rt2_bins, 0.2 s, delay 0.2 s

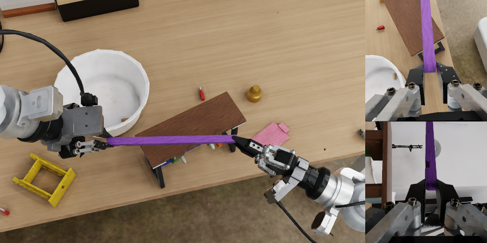R 510 -110 202, 61 76 22, -18 -14 97, 13. L 547 129 246, 5 -53 -84, -97 17 -17, 17. Camera 181 80 1010, 44 -11 -89, -24 -97 0

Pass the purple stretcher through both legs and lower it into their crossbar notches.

0 128 128 128 128 128 128 187 128 128 128 128 128 128 255
